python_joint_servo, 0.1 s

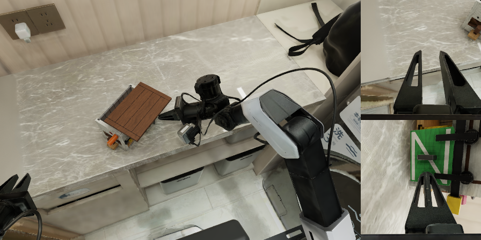R joints 17 133 -76 -28 46 -106, 473 -61 42, 34 87 -36, 30 27 92, 0. L joints -10 72 -39 -8 0 2, 326 281 191, 85 -16 -50, -18 -98 0, 22. Camera 81 10 675, 49 -16 -85, -31 -95 0
right.servo_j([0.297, 2.324, -1.325, -0.495, 0.804, -1.848])
right.gripper.move(0.000)
left.servo_j([-0.166, 1.248, -0.684, -0.138, -0.005, 0.035])
left.gripper.move(0.022)

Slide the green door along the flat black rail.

right.servo_j([0.299, 2.357, -1.377, -0.448, 0.787, -1.847])
